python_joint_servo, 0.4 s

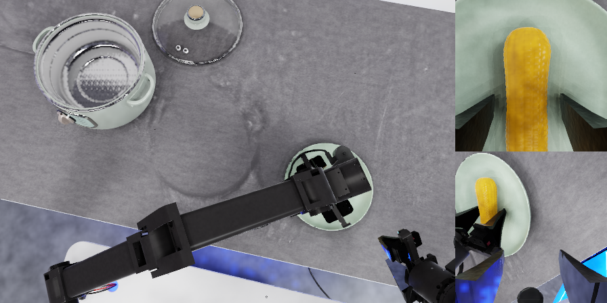R joints -20 54 42 -62 -26 34, 193 -294 124, 38 32 -87, -66 -56 -50, 51. L joints -59 146 129 -49 -3 -7, 313 -192 20, 26 -32 -91, -77 -63 0, 59. Camera 141 3 806, 26 5 -96, 20 -98 0
right.servo_j([-0.344, 0.947, 0.739, -1.080, -0.448, 0.592])
right.gripper.move(0.051)
left.servo_j([-1.033, 2.545, 2.250, -0.852, -0.054, -0.128])
left.gripper.move(0.059)

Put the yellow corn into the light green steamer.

right.gripper.move(0.052)
left.servo_j([-1.034, 2.547, 2.252, -0.853, -0.052, -0.121])
left.gripper.move(0.000)
